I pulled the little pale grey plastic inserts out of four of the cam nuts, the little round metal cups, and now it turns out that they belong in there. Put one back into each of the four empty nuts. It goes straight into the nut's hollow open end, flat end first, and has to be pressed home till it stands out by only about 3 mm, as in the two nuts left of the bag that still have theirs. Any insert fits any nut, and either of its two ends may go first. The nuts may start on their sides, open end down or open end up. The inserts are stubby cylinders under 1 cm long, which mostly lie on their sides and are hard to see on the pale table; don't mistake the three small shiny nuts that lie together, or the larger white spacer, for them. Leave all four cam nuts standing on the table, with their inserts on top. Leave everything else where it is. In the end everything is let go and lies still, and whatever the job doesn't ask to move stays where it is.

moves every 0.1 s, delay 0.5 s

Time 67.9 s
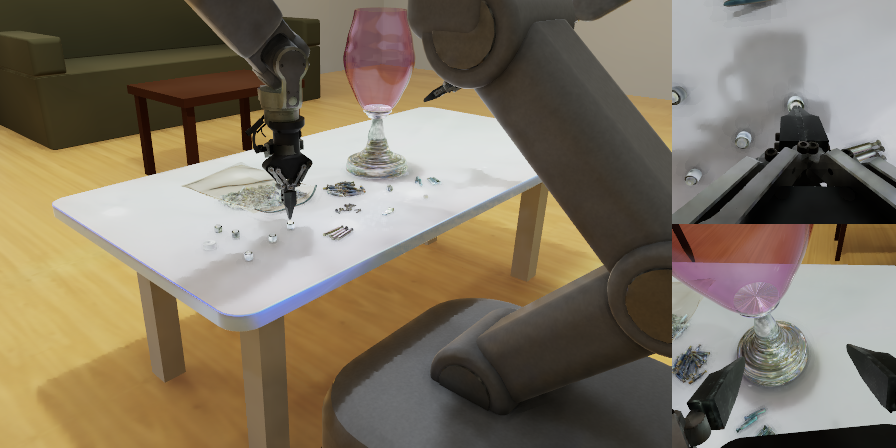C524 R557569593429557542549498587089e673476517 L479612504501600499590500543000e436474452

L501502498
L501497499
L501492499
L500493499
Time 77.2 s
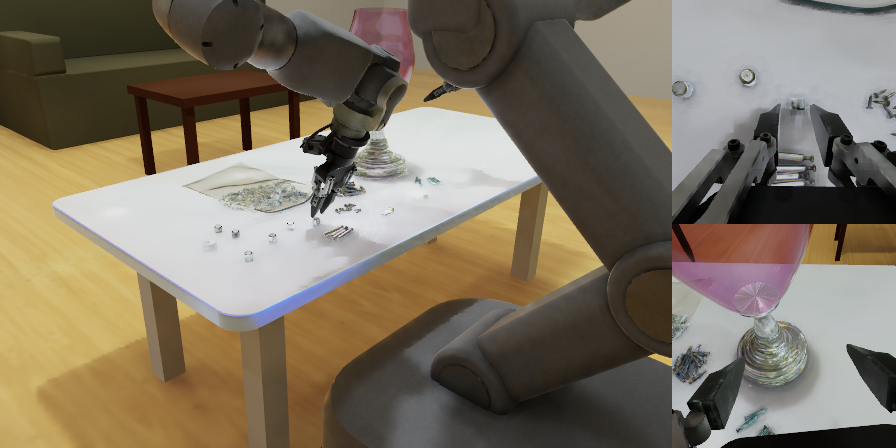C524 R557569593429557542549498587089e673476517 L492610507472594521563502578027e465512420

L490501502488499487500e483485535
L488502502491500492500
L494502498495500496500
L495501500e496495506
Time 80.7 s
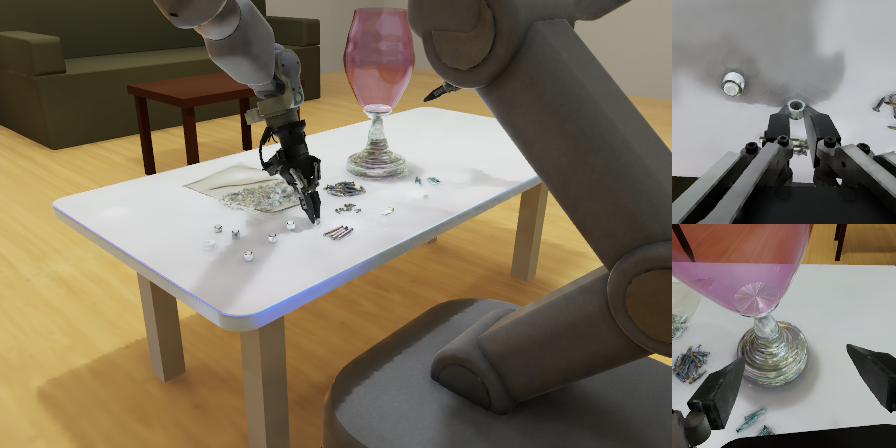C524 R557569593429557542549498587089e673476517 L492615508527594478563500578014e452502446

L510489494522524514490
L512491493523524512490
L511495489523524511490
L512498488524524509490
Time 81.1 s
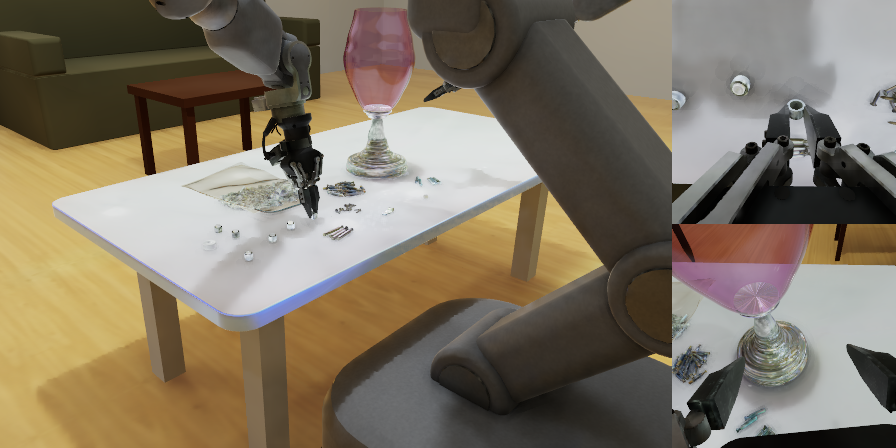C524 R557569593429557542549498587089e673476517 L489612509514598485570501571014e449499443

L510501487525523506490
L507505486525523504490e503486456
L503509487525523503490e506490463
L500513485525521501490
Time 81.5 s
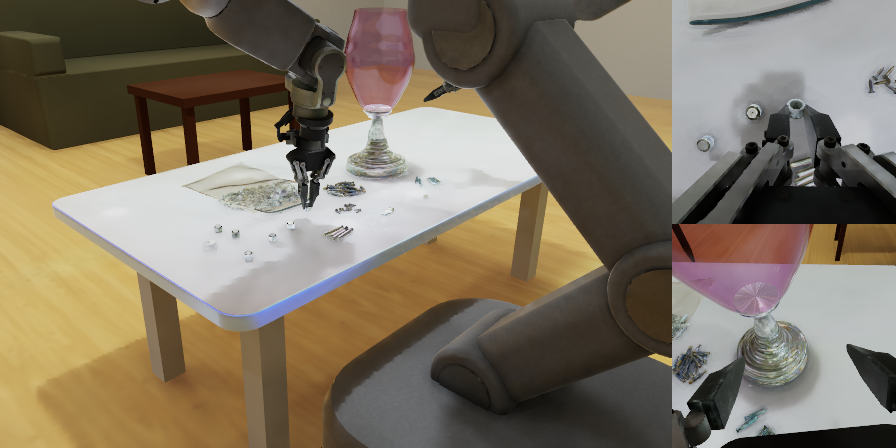C524 R557569593429557542549498587089e673476517 L487608511489597520590501543014e446493430

L498515487522519500490
L495518487519517499490
L495515493514513499490
L494514493509509500490
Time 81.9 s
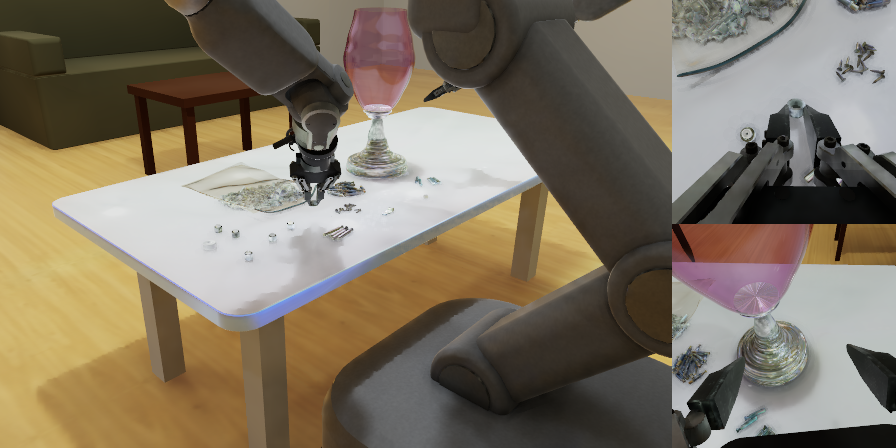C524 R557569593429557542549498587089e673476517 L491606510495579561600500509014e445488415

L498511496504504499490e510512496
L499512496e510510492
L499507499
L500504499
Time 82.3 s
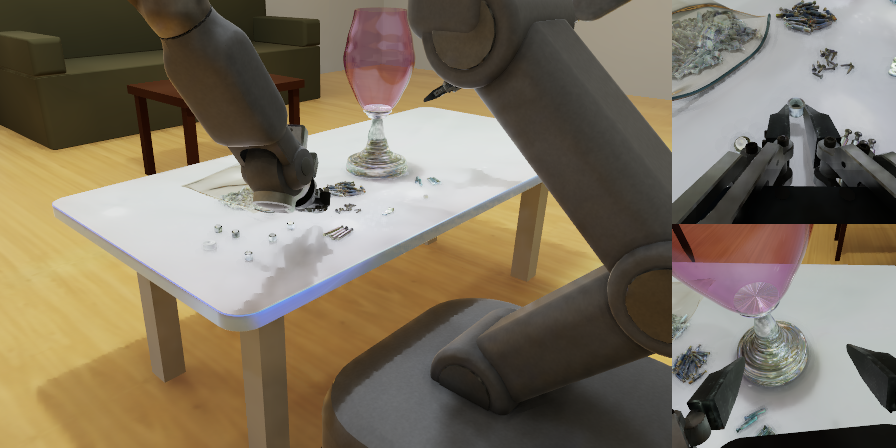C524 R557569593429557542549498587089e673476517 L491609508516554583598500481014e448490410

L501502500
L502501499
Le503502496
hold
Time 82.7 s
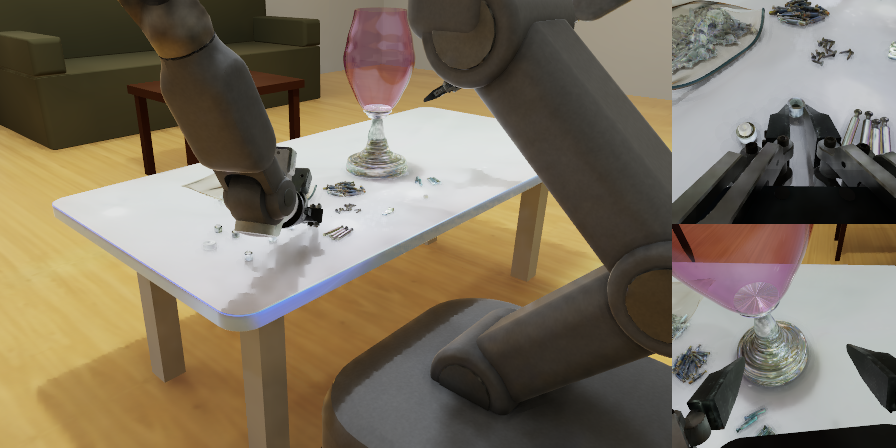C524 R557569593429557542549498587089e673476517 L490613507521549584597500476014e451494410

hold
hold
hold
L500500500500500500514
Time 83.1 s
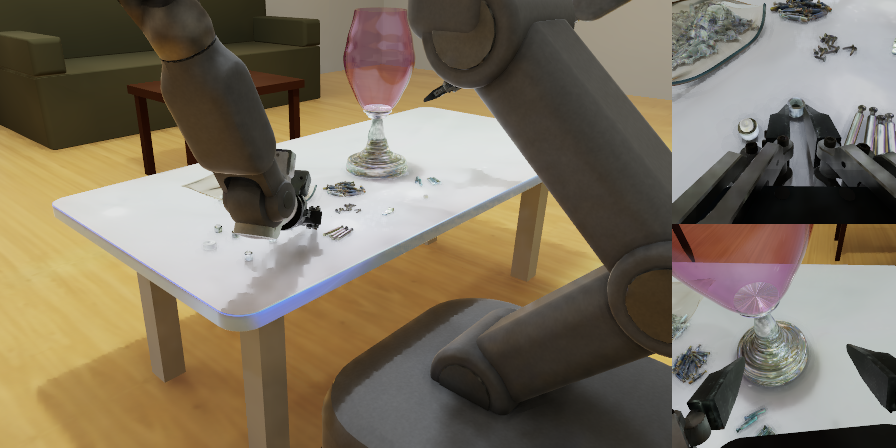C524 R557569593429557542549498587089e673476517 L490613507521549584597501476014e451494410

L500500500500500500514
L500500500500501500511
L500500500500501500505
hold
hold
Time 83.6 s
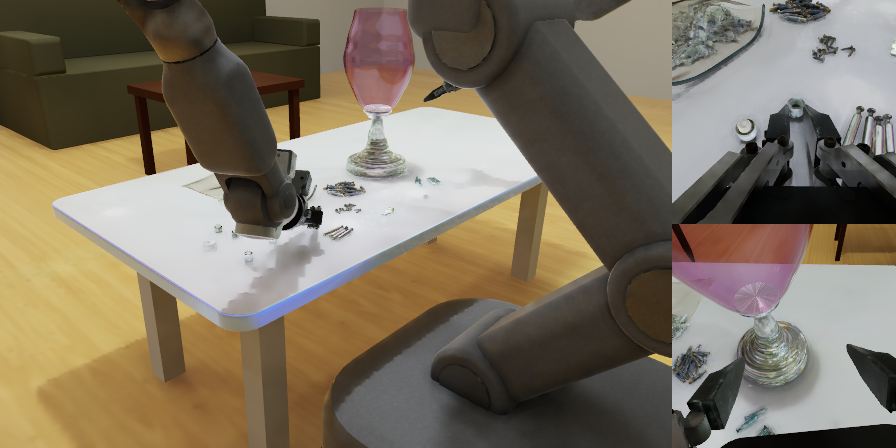C524 R557569593429557542549498587089e673476517 L491613506521549584597500476014e452495409

hold
L500493500
L500486501
L501483502496492501500
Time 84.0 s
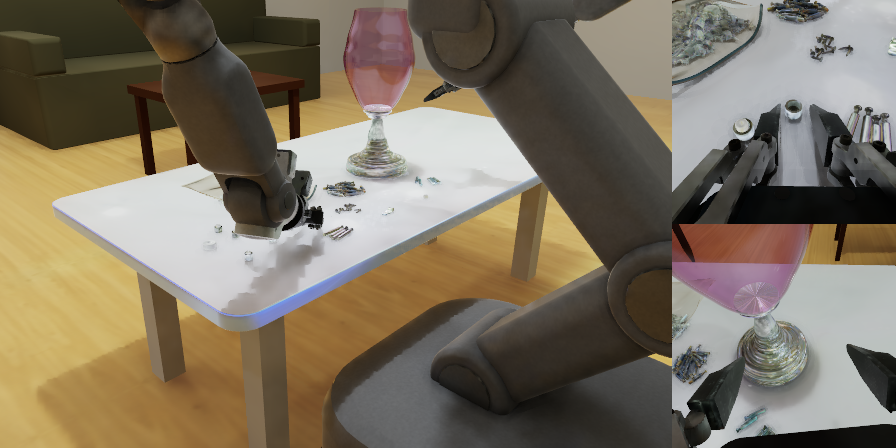C524 R557569593429557542549498587089e673476517 L491613506521549584597500475026e452494409

L503484503490485502500e502489480
L517484508485478499500e507499484
L523485513481472498500
L536486519480471495500
L540487524481471493500
L544490528482472491500
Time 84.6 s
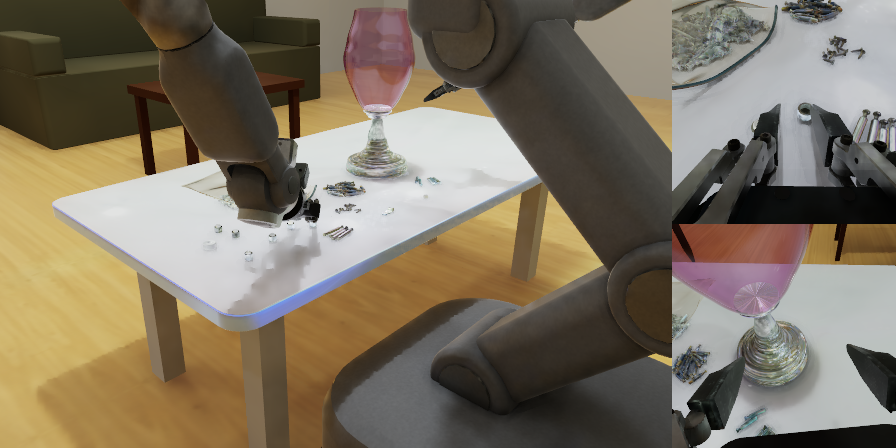C524 R557569593429557542549498587089e673476517 L488610506512555582599503483027e451492406

L543493529482471489500e550557541
L544495530483470487500e560554543
L543499529484469485500
L542502529485469484500
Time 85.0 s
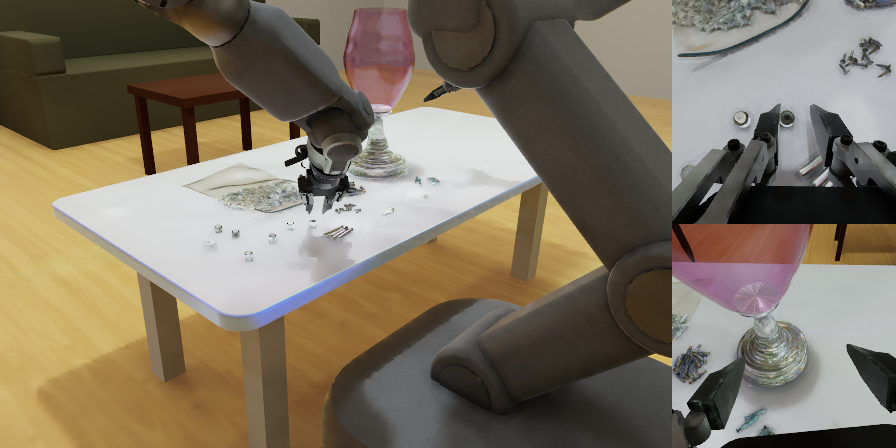C524 R557569593429557542549498587089e673476517 L493608509482578560597503525027e457499408

L540503529486468483500
L539504527488469481500
L534503528490470481500
L527502528493470481500
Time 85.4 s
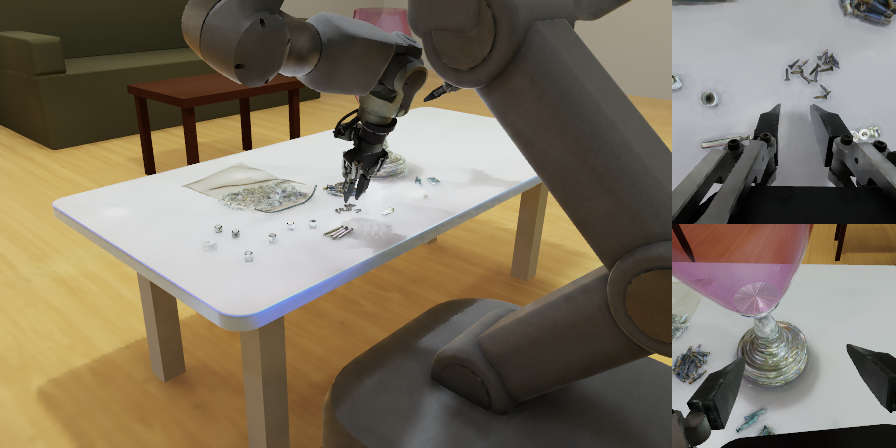C524 R557569593429557542549498587089e673476517 L511606519478594526577501564027e475519426

L532502523494469478500e512502512
L528503517496468477500e505502497
L520502518499469479500
L514502511502472481500
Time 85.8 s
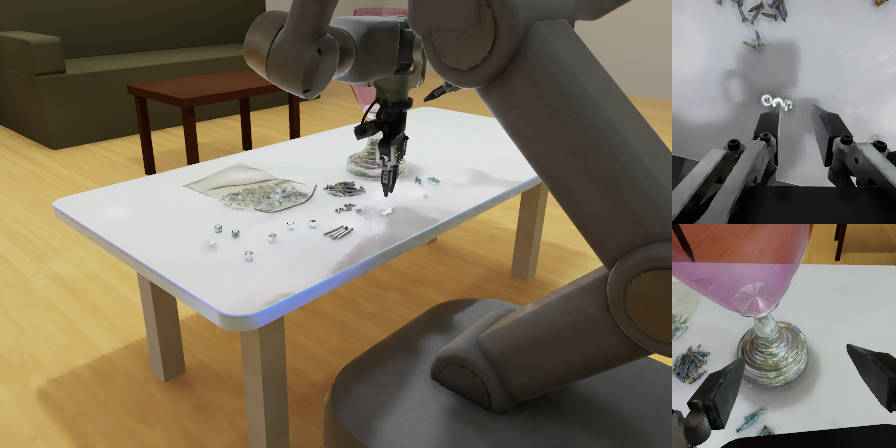C524 R557569593429557542549498587089e673476517 L530607530500600501541499591027e488526446

L512503505503475482500
L506501501503482486500e500501472
L503500500502487491500e493499480
L499500500501494497500
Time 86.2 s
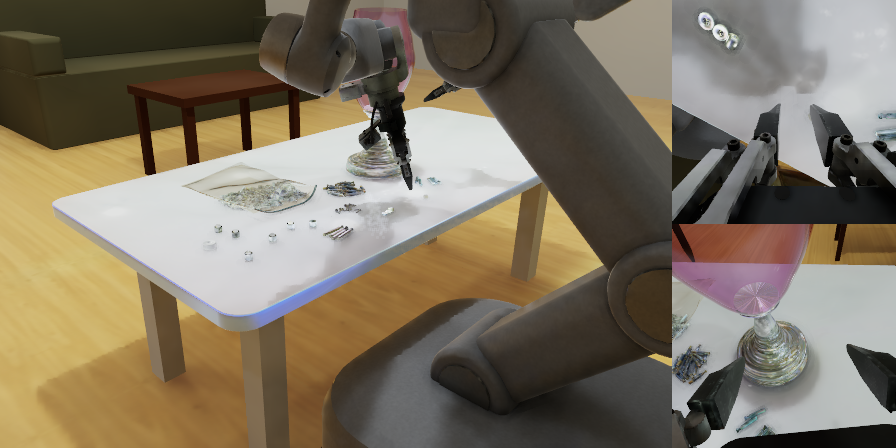C524 R557569593429557542549498587089e673476517 L542607540532595502497499600027e493527450

L503498501
L502498501
L502498501
L502499501
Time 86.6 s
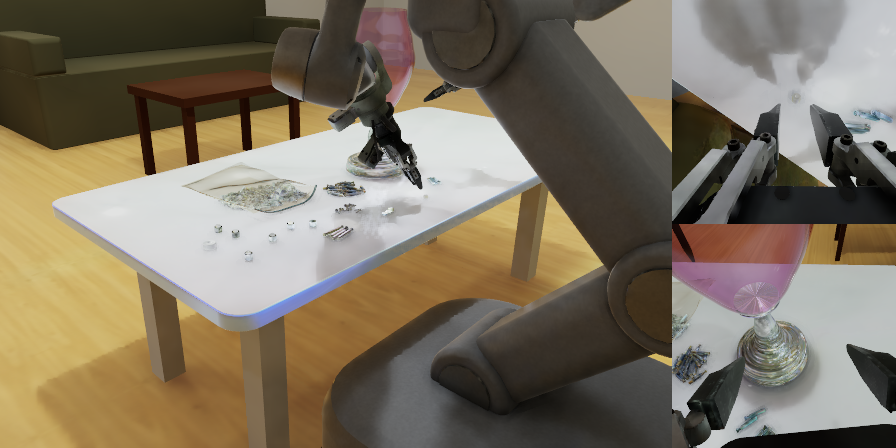C524 R557569593429557542549498587089e673476517 L546608542550585518465500594027e497530439

L502499501
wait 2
L506507503500501500491
L510515506500503500491
L510518503500503500494
L505516502
L503511500e492498506
L504507500e489497506
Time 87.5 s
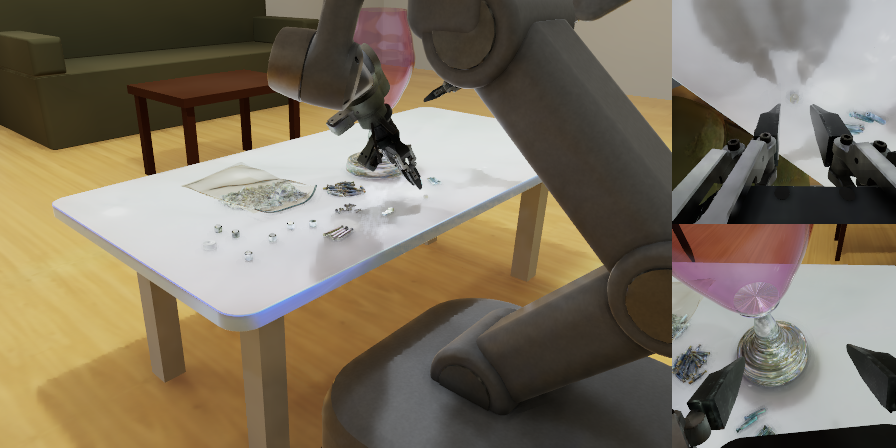C524 R557569593429557542549498587089e673476517 L546608542551584521462500593026e497529437

L498505500
L497503499
L498502500
L498502500
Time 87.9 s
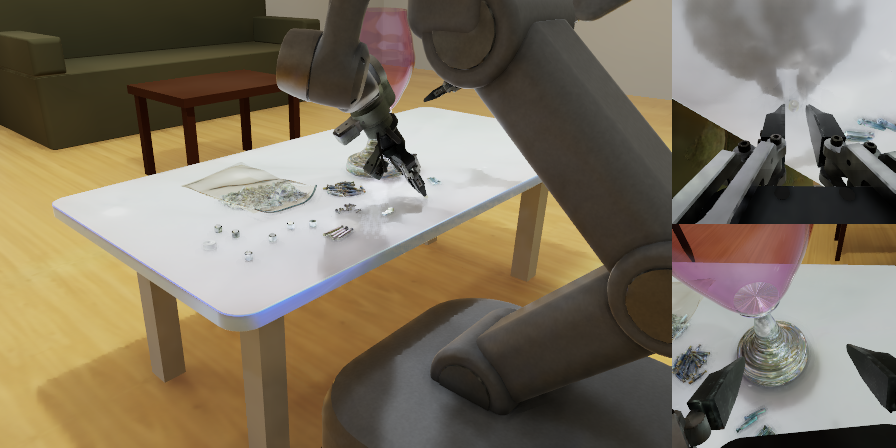C524 R557569593429557542549498587089e673476517 L550613544552583520464500593019e499530441

L498501499
hold
hold
hold
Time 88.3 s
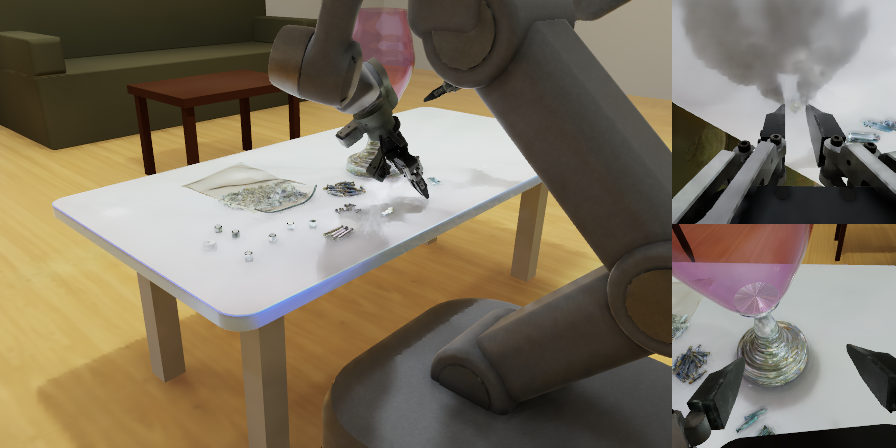C524 R557569593429557542549498587089e673476517 L551615544552583520464500593019e496529442

hold
L500500500500500500482
L500500500500500500482
L500500500500500500489
L500500500500500500494
L500500500500500500494
L500500500500500500494
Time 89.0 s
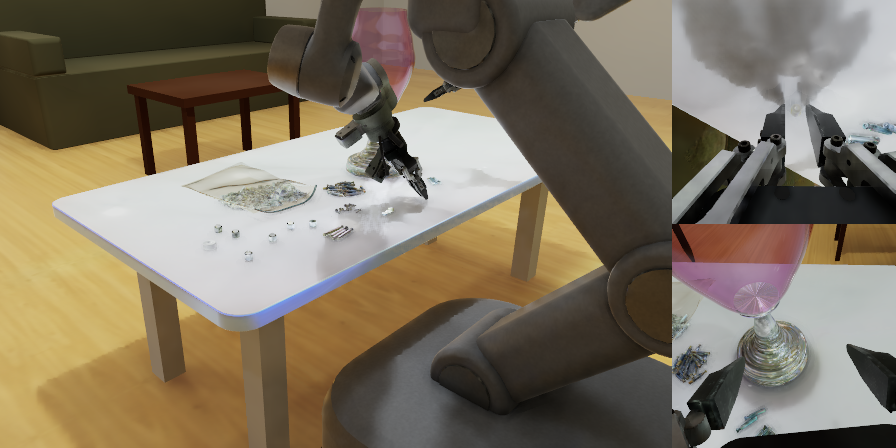C524 R557569593429557542549498587089e673476517 L551615544552583519464500593016e496529442

L500497500
L500493500
L498489499498506506494
L496487498496512512494
L488485494497520520494e470486537
L479487486497525525494e464480542
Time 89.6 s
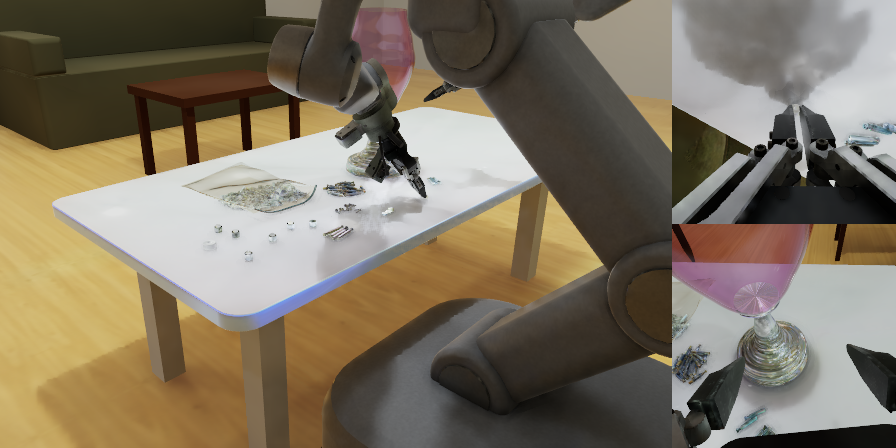C524 R557569593429557542549498587089e673476517 L551615544552583519464500593008e496529443

L467491476499528528494
L461494472501528528494
L455496464503527527494
L452496461505527527494
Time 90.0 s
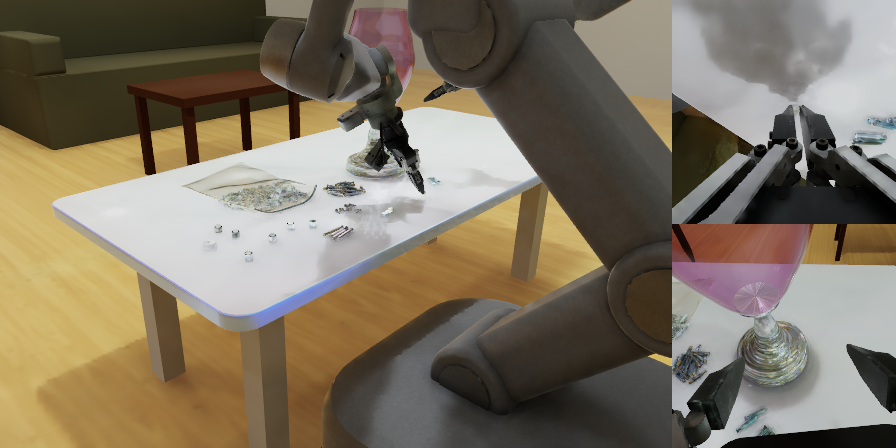C524 R557569593429557542549498587089e673476517 L548612542542590509476501597008e492527448

L451497458508527526494
L453497459510527524494
L454500457512527523494
L457501459514527522494
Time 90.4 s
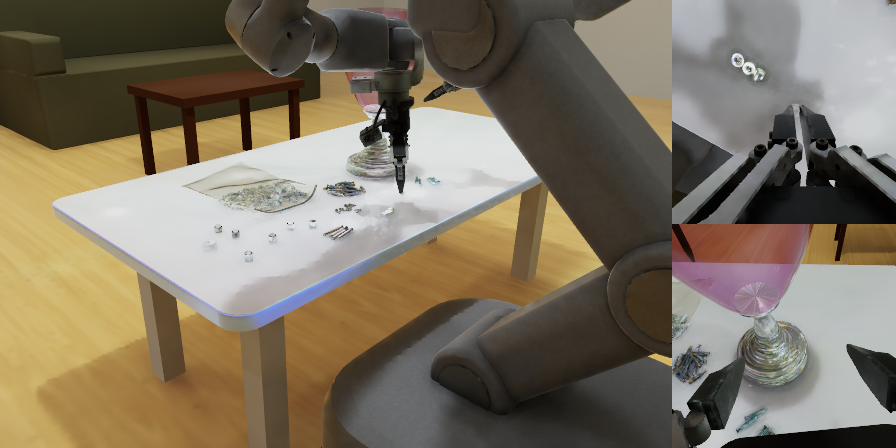C524 R557569593429557542549498587089e673476517 L533609532504600499514500599008e477519458

L463504460515527520494e483490442
L468506464517527519494e491492432
L479510467515522515494
L486511475514519512494
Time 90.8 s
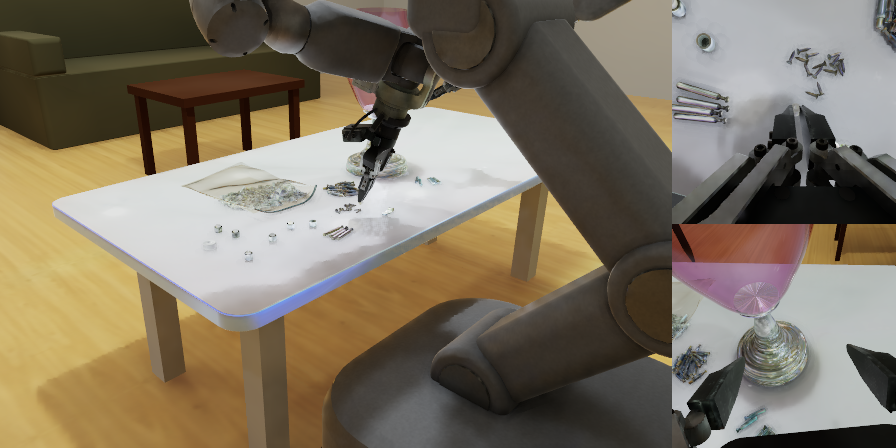C524 R557569593429557542549498587089e673476517 L510607517468593519550500587008e464512451

L491507489512515509494e507499464
L494509489507510507494e511502465
L496506494503504503494
L498504498
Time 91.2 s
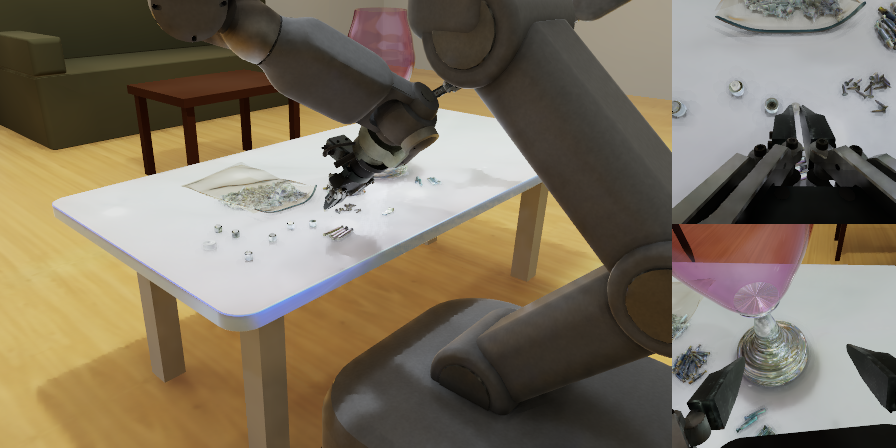C524 R557569593429557542549498587089e673476517 L495607505458571557580499561008e456507431

hold
hold
hold
L497500505
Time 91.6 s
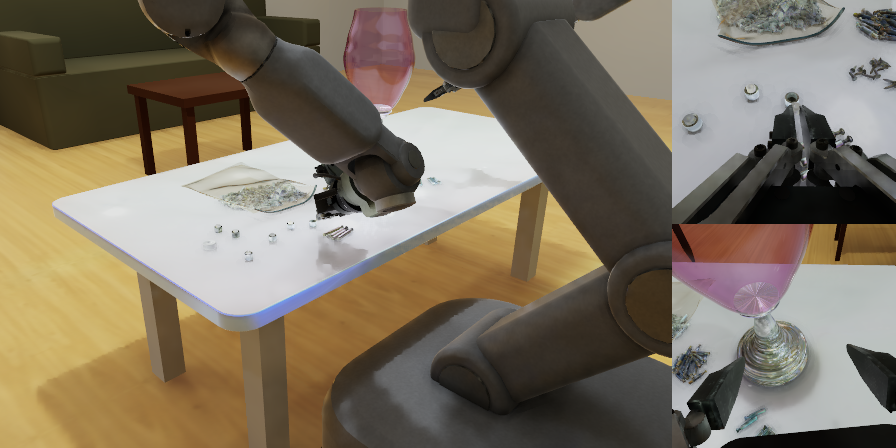C524 R557569593429557542549498587089e673476517 L493609501463556575590501544008e458505418

L496501509
L495500512e504502493
L496500509e506502489
L495501504
L497501504
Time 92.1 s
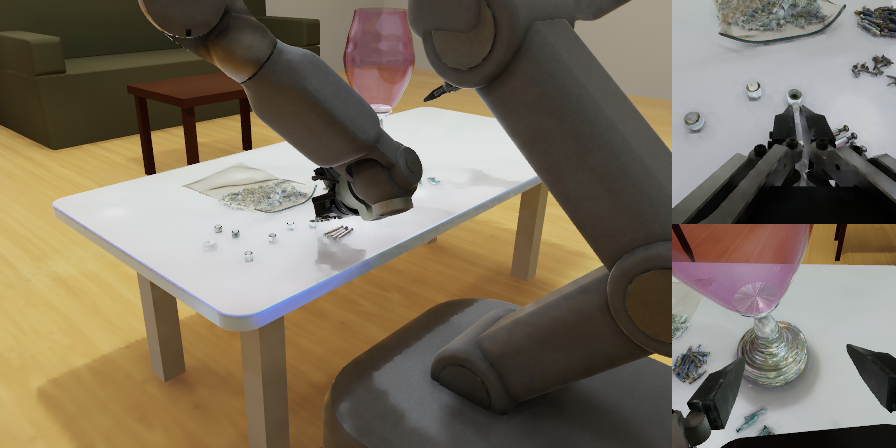C524 R557569593429557542549498587089e673476517 L492609501464556575590501543008e458505418

L497501506
L498501505e506503492
L499502503e508503489
L499504497
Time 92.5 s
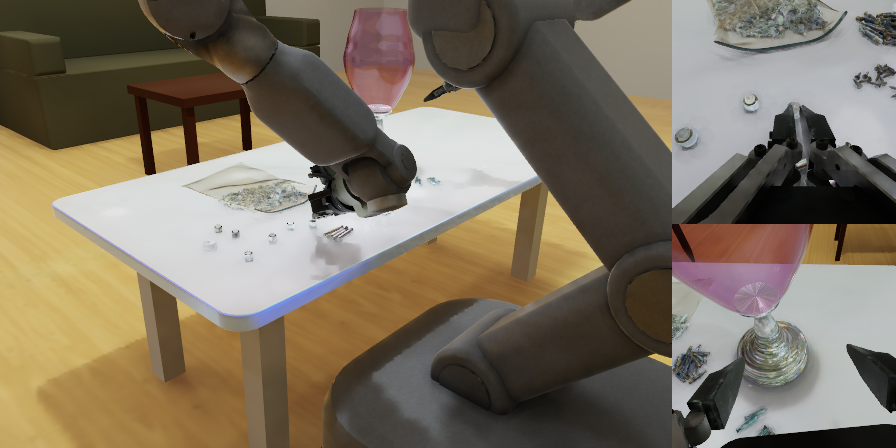C524 R557569593429557542549498587089e673476517 L491609505464555575590500543008e459506416

L500503498
hold
hold
hold
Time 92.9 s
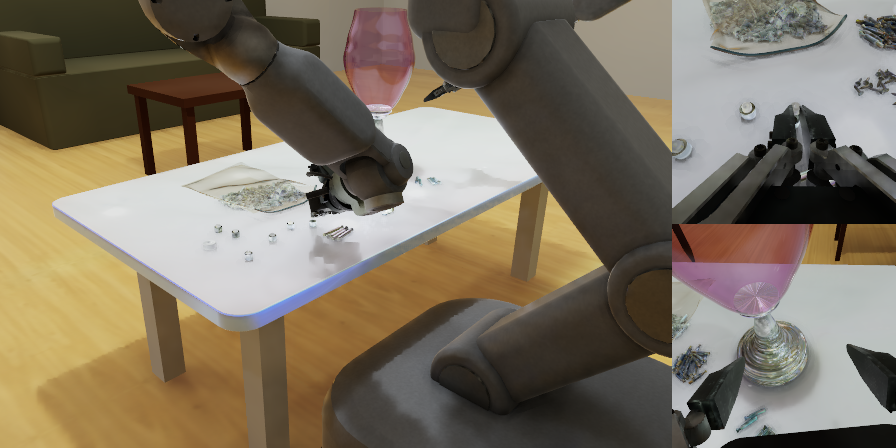C524 R557569593429557542549498587089e673476517 L490610507464555575590500543008e460506415

hold
hold
L500501500
L500502500
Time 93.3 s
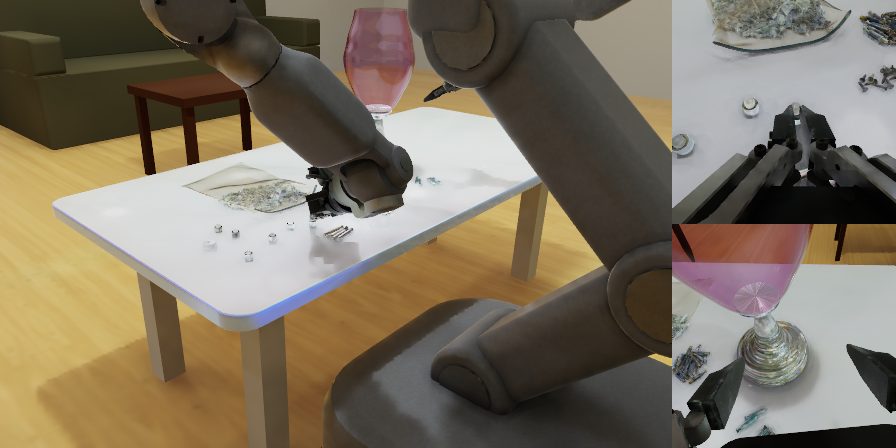C524 R557569593429557542549498587089e673476517 L489610506464555575590501543008e461506413

L500502500
L501502500e506503493
L500502500e507503491
L499503497
L498502498
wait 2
Le504501495
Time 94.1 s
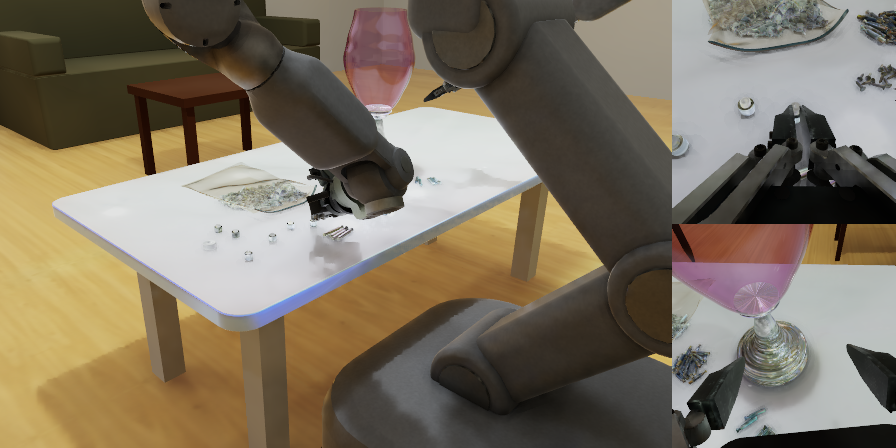C524 R557569593429557542549498587089e673476517 L490611507464555575590500543008e462507412

Le504501495
L499501498
hold
hold
L500499500500500500514
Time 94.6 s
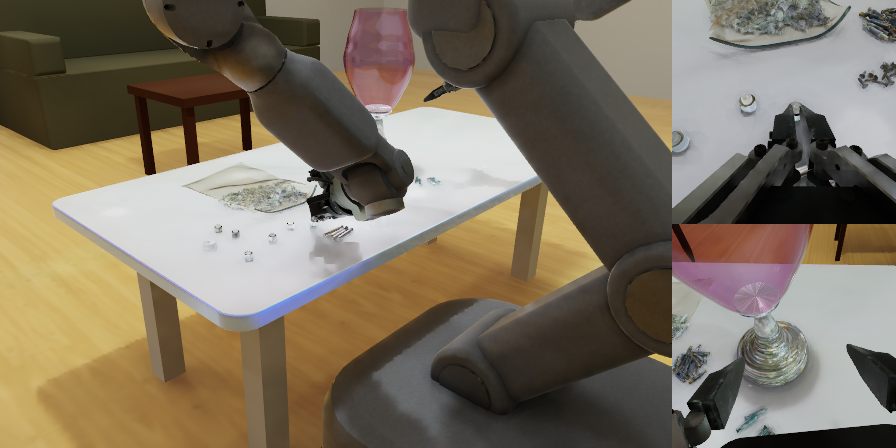C524 R557569593429557542549498587089e673476517 L490612506464555575590501543008e463507411

L500498500500500500508
L501498500500500500505
L501498501
L500496503e504500493
L499494504e504500492
